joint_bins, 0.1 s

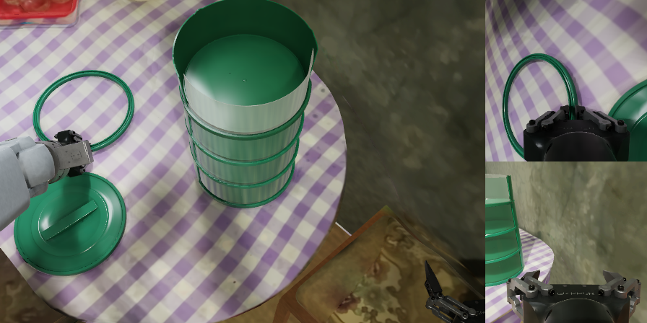R joints -105 73 31 127 14 -14 -2, 418 -212 206, 94 17 -29, 16 -99 -3, 102. L joints 167 47 -62 -50 -57 -6 6, 671 480 19, 60 -3 -80, -77 -28 -57, 11. Camera 155 104 963, 47 4 -88, 8 -100 0

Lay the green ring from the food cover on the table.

128 128 128 128 128 128 128 255 128 128 128 128 128 128 128 72
